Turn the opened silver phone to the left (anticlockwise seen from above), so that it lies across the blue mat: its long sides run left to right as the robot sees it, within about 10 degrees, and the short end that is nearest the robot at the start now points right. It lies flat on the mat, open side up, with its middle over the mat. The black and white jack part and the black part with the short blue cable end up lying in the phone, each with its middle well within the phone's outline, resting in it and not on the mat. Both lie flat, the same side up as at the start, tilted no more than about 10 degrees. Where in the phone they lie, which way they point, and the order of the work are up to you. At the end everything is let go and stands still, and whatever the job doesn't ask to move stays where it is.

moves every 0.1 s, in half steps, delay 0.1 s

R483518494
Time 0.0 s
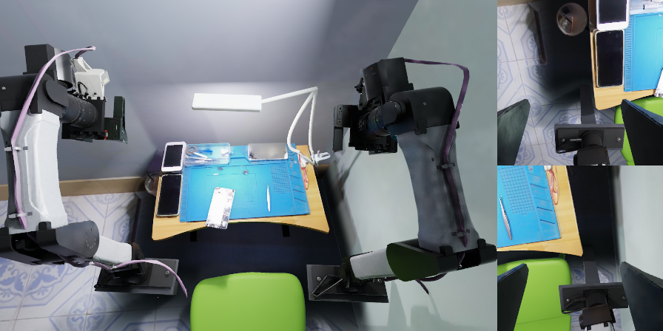C560 R565632342502588547600501495087 L411631349502588548600500496087

R465536487496502500500
R452550478
R450550477498508500500
R455546474500510500500
R456546476502512500500
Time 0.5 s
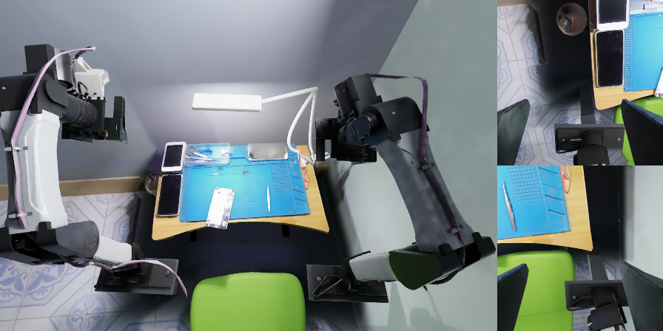C560 R555643339500591541600500498087 L411631349502588548600500496087

R454548478502512500500
R454546478502512500500
R454546480502514502500
R454548480502514502500
R456548480502514502500
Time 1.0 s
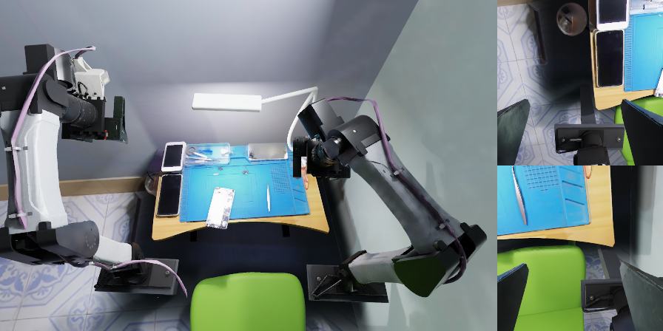C560 R543655334501593537600500497087 L411631349502588548600500496087

R454550480502512500500
R450554483500512500500
R451556487500512500500
R449560487498512498500
R447560487498512498500
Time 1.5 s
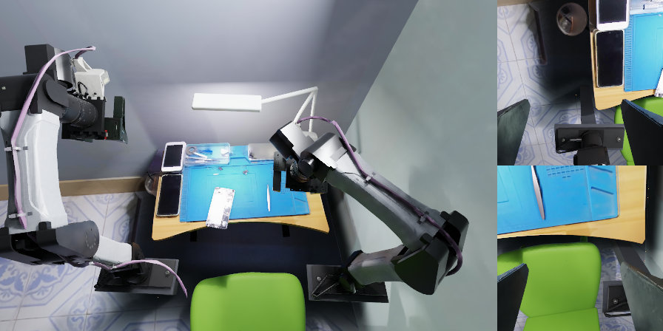C560 R532666329501594535600501495087 L411631349502588548600500496087

R447556489498512498500
R445556491498512498500
R443556493498510498500
R443556493498510498500
R439554496496510498500
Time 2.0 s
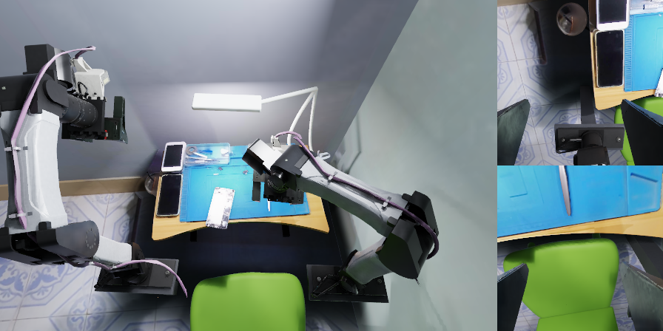C560 R519678326502595530600500492087 L411631349502588548600500496087

R436550498496510500500
R428542503498508502500
R417530510501508506500
R409524515499508508500
R409524517497508508500
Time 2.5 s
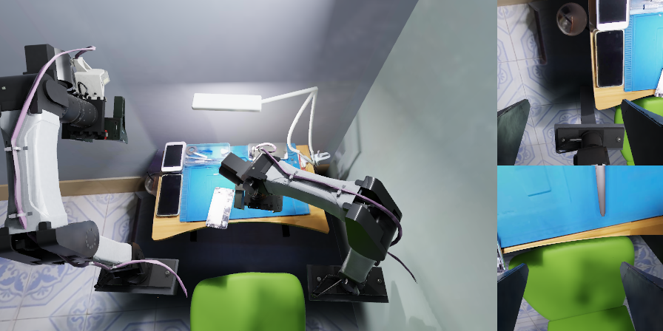C560 R507690324507596525599496490087 L411631349502588548600500496087

R409522519497508508500
R410518521497506508500
R416514520497506506500
R439506514496504504500
R447506511496504504500
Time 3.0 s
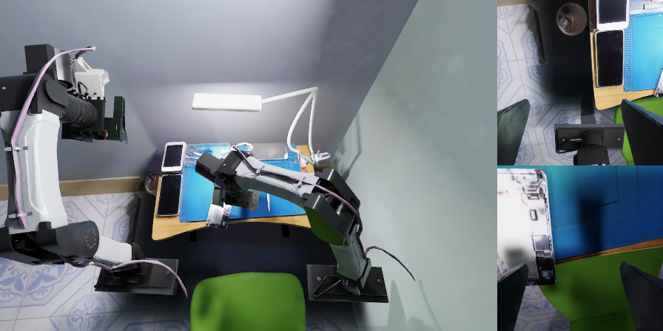C560 R490695328505597522599498487087 L411631349502588548600500496087

R451502511499504506500
R451506511499504506500
R459506508
R465504507
R468502505
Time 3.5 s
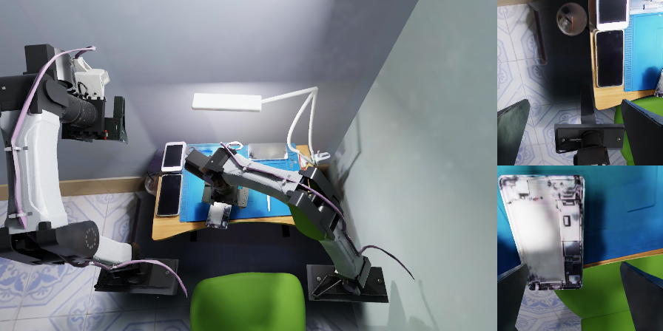C560 R483697330505598520599498485087 L411631349502588548600500496087

R470502505498502502500
R472502505
R472504505
R474504504
R478500502
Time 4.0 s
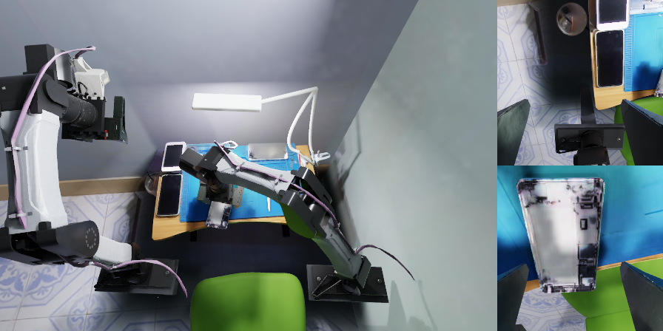C560 R480698331505598519599498485087 L411631349502588548600500496087

R484500502
R488498501
R490498501
R490498501
R490498501
R490498501
R490498501
R490498501
R490498501
R492500501
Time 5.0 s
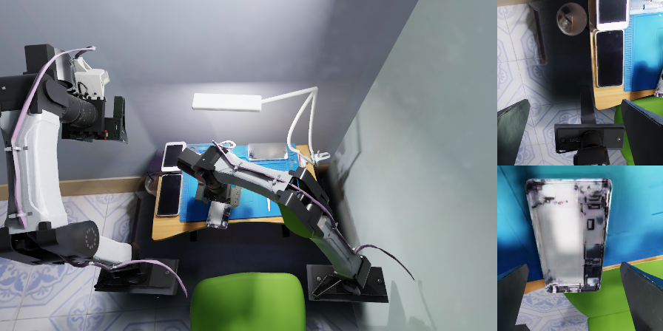C560 R478698332505598519599498485087 L411631349502588548600500496087

R494502499
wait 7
R504502504
R509506507498500498500
R513508509
R515510509
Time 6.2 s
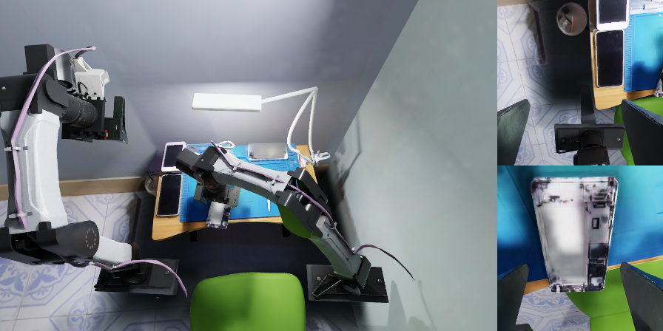C560 R477698331504598519599499484087 L411631349502588548600500496087

R519512510498500496500
R523514514495500494500
R521518512497500494500
R519524508497498494500
R516524504
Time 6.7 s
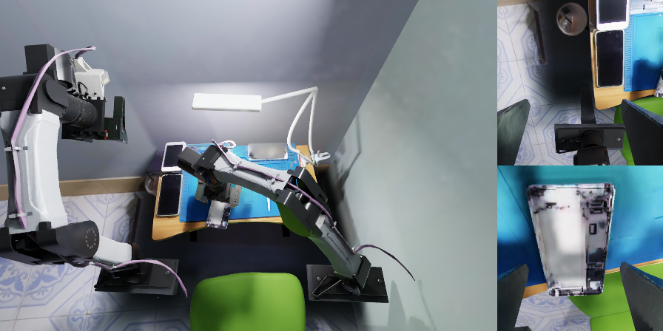C560 R478699332505598518599498483087 L411631349502588548600500496087

R516528504
R518532502497498494500
R518530502497498494500
R518532502497498494500
R518532502
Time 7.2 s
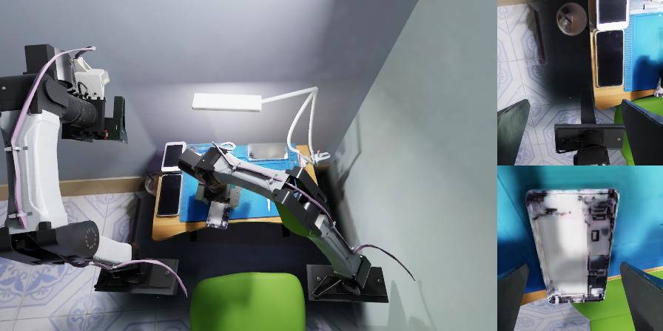C560 R477702333504598518599499484087 L411631349502588548600500496087

R518530502497498494500
R520530502497498494500
R518532502
R520530502497498494500
R520530502497498494500
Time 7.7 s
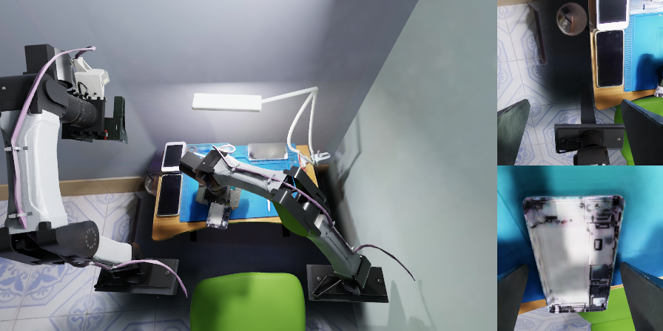C560 R477705333504598518599499484087 L411631349502588548600500496087

R500500500500500500500
hold
R500500502
R502500504
R502502504500500500492
R504504504500500500492
R504504504500500500476
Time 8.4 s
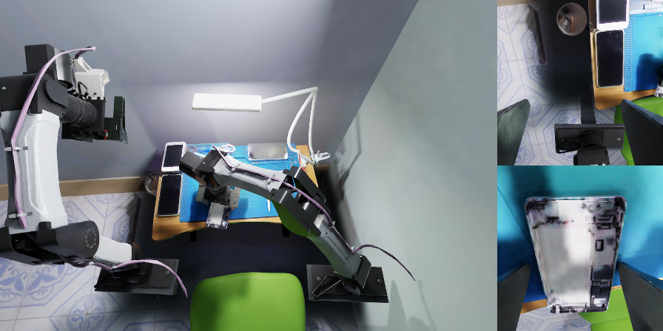C560 R477705333504598518599499484082 L411631349502588548600500496087

R504504504500500500480
R504504504500500500489
R504504504500500500490
R504504502500500500490
R502504500500500500490
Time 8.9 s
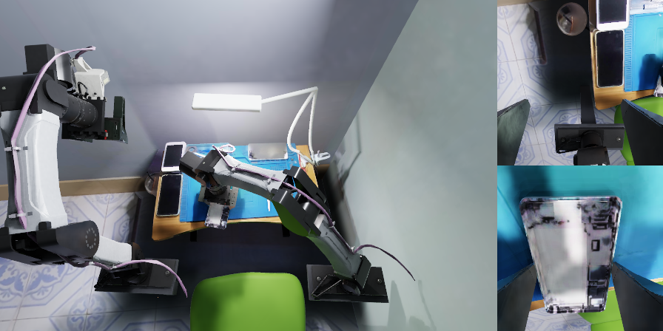C560 R477705333503598518599500484070 L411631349502588548600500496087

R504480500
R504456498
R500448500500486500490
R490446505502470504490
R492456505503456506490
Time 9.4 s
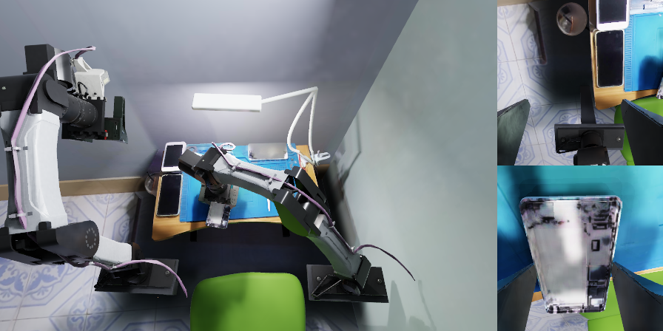C560 R478702332505598517599498486070 L411631349502588548600500496087

R496466500502448504490
R498468500502444504490
R500468500502442504490
R502470498502440502490
R504470498502440502490
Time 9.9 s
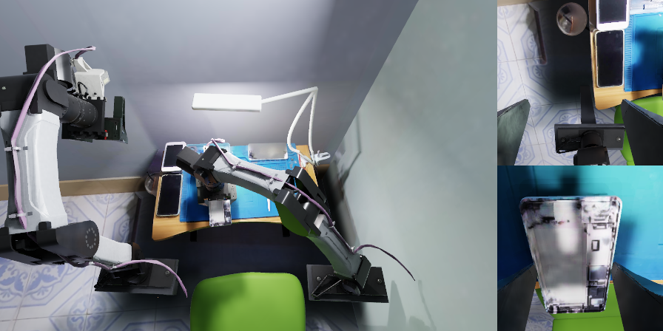C560 R476701333499598517599499515070 L411631349502588548600500496087

R504468498502440504490
R504468496500438504490
R504466496500438504490
R502462496503438506490
R502462498503438506490
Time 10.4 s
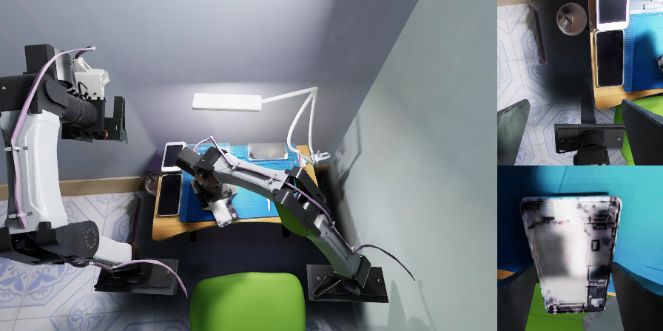C560 R477702333494599514588498548070 L411631349502588548600500496087

R502460496503440506490
R500460498503440508490
R500460496503440508490
R500460496503438508490
R498458496503438508490
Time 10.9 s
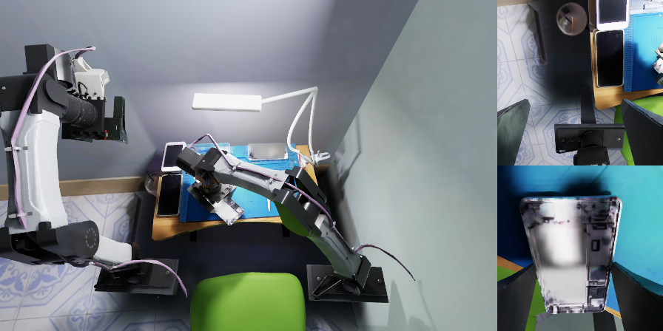C560 R477702333490599510566499575070 L411631349502588548600500496087

R498460496503438510490
R496460496501438510490
R495460494501438510490
R496460496501438510490
R496462496503438510490
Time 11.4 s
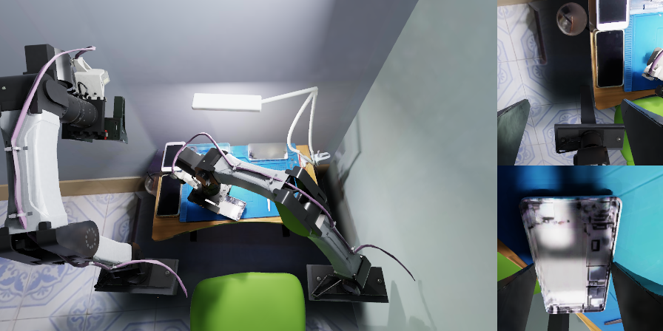C560 R477702333487599504540501592070 L411631349502588548600500496087

R495462494503438508490
R497476494501446508490
R497488494501456508490
R495496492501464508490
R497490492501474506490
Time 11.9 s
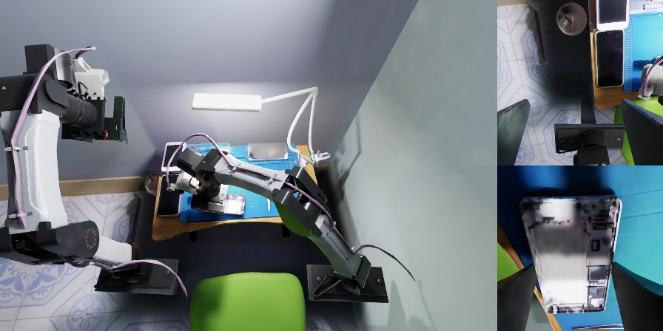C560 R477703333485599499509502600070 L411631349502588548600500496087

R497490492501484506490
R497494492499488506490
R499496490499492506490
R495498488498492504490
R493502485498494504490
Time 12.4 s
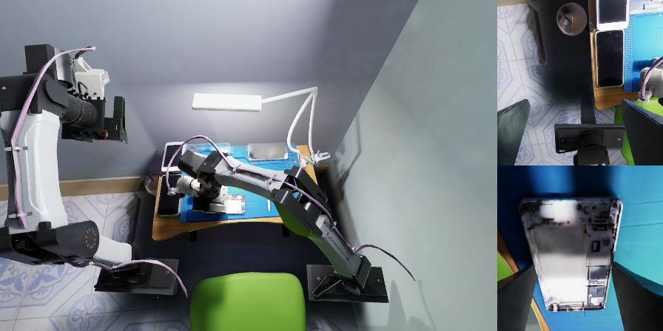C560 R477705333484599498501502600070 L411631349502588548600500496087

R490504483498494504490
R493504485498494504490
R493504485496494504490
R493502485496494504490
R493502485496494504490
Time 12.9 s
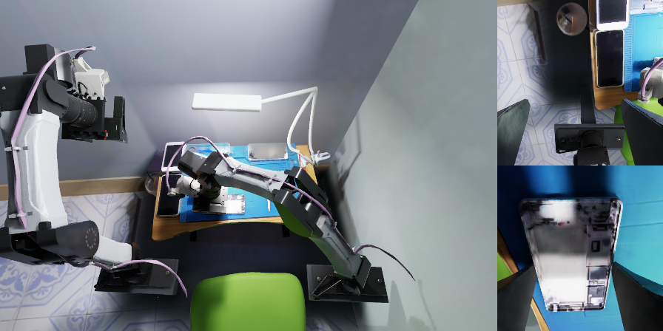C560 R477705333484599499501501600070 L411631349502588548600500496087

R493504485496492504490
R493504485496494504490
R492502483496494504490
R492502483496492504490
R493504485496494504517
R493502485494494505517
R494502482494494503513
R493504473490494503500
R493504473490494503500
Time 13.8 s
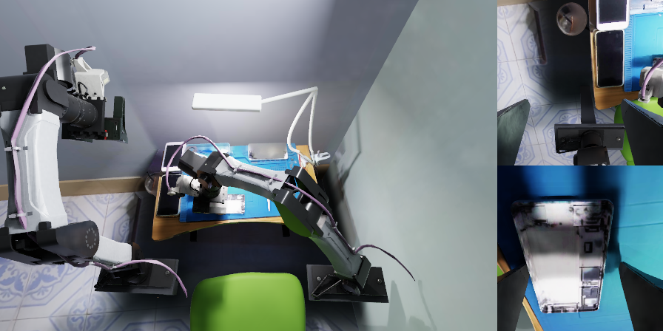C560 R477705335483599502500498600085 L411631349502588548600500496087

R493504473490494503500
R488490477493496507500
R480478482495496511500
R480462480495494511500
R482446480495494509500
R489444491497486506500
R495446511501480508500
R509460527502466504495
R520466538502456500495
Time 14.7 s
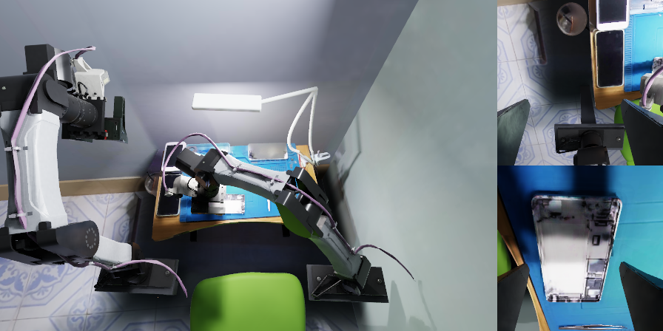C560 R476701333484599498493501600085 L411631349502588548600500496087

R527474552502452498491
R529488555502448496493
R531502551501446494489
R531506547501444492493
R529504549503444494489
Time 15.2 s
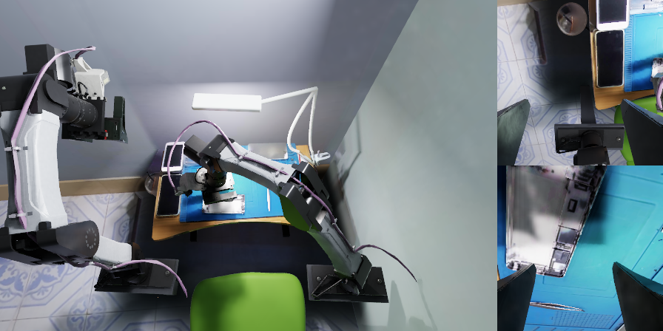C560 R482697341489599495470501595072 L411631349502588548600500496087

R529502553505444493493
R533502553505444491489
R535502555507444491493
R535502555507446491489
R533500549507452491492
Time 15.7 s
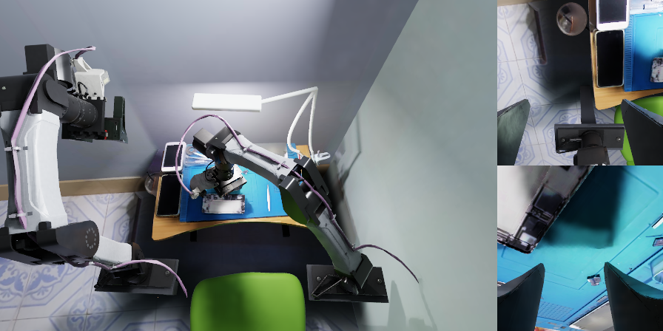C560 R489699351496600494440503580055 L411631349502588548600500496087

R528500542507458491495
R519500530505470493500
R518500524504474496493
R518500522504478496493
R522502520503480494500
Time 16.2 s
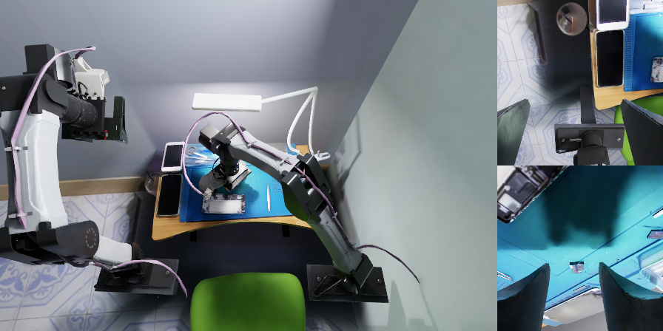C560 R492699356499600496425502566044 L411631349502588548600500496087

R524502520503480494500
R526504518501482492500
R526504518501482494500
R523502514501486494500
R519504508501490494500
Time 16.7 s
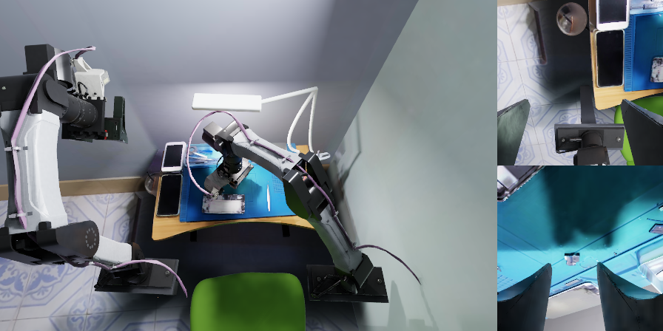C560 R494700360501600498418502558042 L411631349502588548600500496087

R515500505502494496500
R514500503
R512500503
R512498503
R512496503
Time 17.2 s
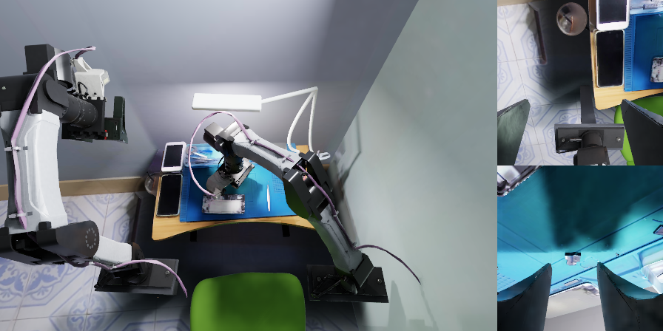C560 R495700360502600498417503556042 L411631349502588548600500496087

R512496503
R512496503
R512496503
R512496503
R510496503
R506494503
R502492502
R500492500
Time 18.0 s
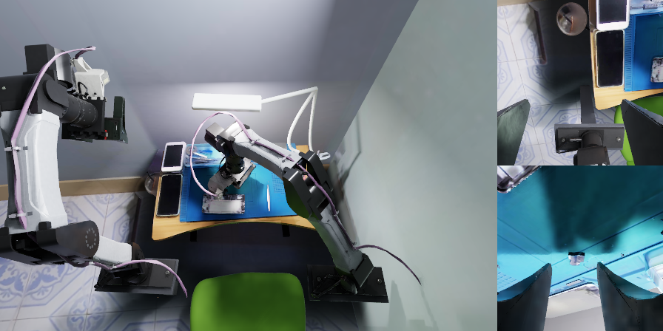C560 R496701360504600498417504555042 L411631349502588548600500496087

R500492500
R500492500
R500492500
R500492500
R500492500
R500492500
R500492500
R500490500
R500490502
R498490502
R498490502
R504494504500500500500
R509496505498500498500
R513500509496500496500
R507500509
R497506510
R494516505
